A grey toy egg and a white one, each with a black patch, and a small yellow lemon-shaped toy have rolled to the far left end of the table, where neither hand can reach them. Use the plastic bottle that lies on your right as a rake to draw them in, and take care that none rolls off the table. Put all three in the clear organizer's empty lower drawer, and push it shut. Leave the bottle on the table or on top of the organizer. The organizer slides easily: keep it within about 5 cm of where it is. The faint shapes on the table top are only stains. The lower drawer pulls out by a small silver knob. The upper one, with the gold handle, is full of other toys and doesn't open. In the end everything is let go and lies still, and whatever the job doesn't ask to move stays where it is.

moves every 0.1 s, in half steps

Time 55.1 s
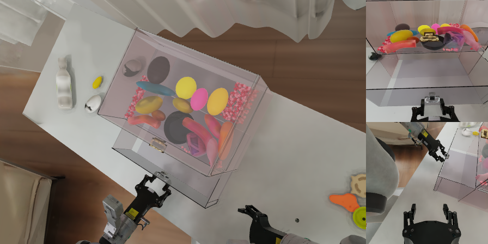C567 R463686208423563510513499599068e570602163 L407700234541557571587499450040e365615125

L481498476
L485498481
L485500483
L482498480
L481498476
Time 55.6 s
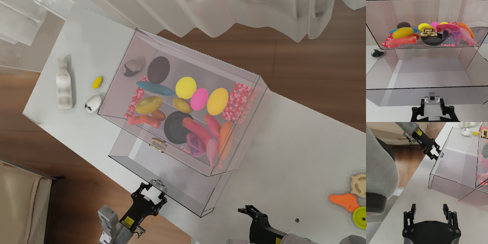C567 R463686208423563510513499599068e570602163 L404700229541557571587499450040e364612123

L481500476
L481498476
L481498476
L485498483
L487498489
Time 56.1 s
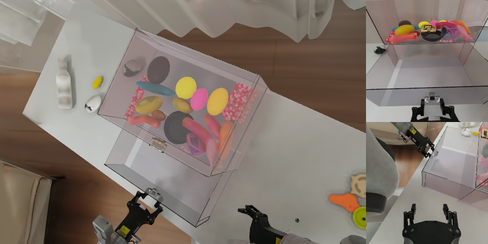C567 R463686208423563510513499599068e570602163 L400700222541557571587499450040e363607121

L489498490
L492498494500498500531
L494498500500498500531
L496498501502500499527
L500500500502500499509
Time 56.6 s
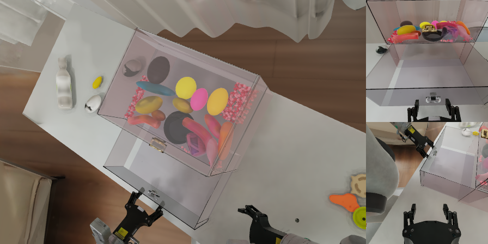C567 R463686208423563510513499599068e570602163 L399700221541557571587500451068e363605120

hold
hold
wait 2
L489474490499500502500
L478448481
L452436500495504503500
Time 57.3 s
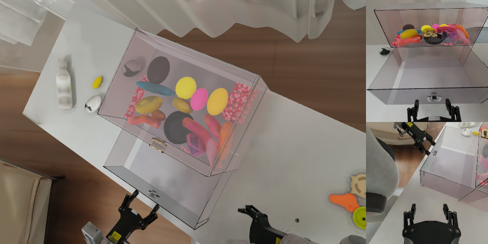C567 R463686208423563510513499599068e570602163 L396694220540558571587500451069e361600119

L436438525489508507500
L428436550490510511500
L432436555492510510500
L437436562492508510500
L443436566492508508500e462510530
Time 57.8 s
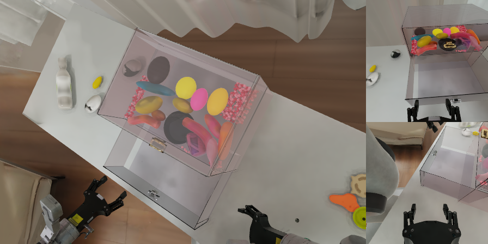C567 R463686208423563510513499599068e570602163 L379679232540568562584500445069e348594124

L452434577494508508500e461526541
L454432586496506507500
L459432587496508507500
L459432587496508507500
L464446569498506507500
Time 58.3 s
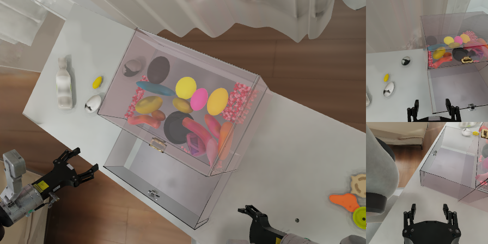C567 R463686208423563510513499599068e570602163 L369665250540574555581500441069e337599137

L474460552500504506500
L488480526
L496492509
hold
hold
L497502503e501502502
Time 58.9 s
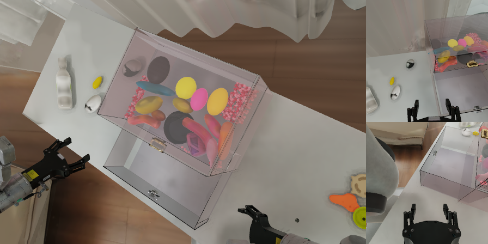C567 R463686208423563510513499599068e570602163 L366660256539575554580502440069e332600144

L487508512502500499500e500512506
L475518523504498499500e502524514
L463528534501496498500e502534524
L457536542501494498500e503544534
L454542553e505550542
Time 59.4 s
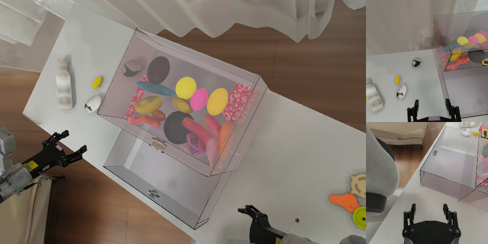C567 R463686208423563510513499599068e570602163 L358665262538574556581502442069e333606148

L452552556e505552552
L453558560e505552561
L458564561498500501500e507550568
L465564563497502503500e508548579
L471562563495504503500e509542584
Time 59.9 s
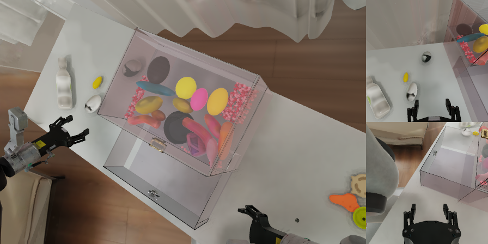C567 R463686208423563510513499599068e570602163 L346683277537576553581502441069e335619165

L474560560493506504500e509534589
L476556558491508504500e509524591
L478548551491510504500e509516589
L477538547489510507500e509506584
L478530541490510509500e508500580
